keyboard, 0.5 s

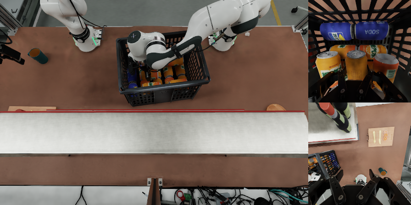R -554 509 343, 4 99 12, -100 3 7, 89. L -41 907 500, 16 99 -1, -12 3 99, 66. Camera 1019, -1 95 32, 100 1 0

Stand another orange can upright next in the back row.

L> d2 r141 s38 k14 q12 x40
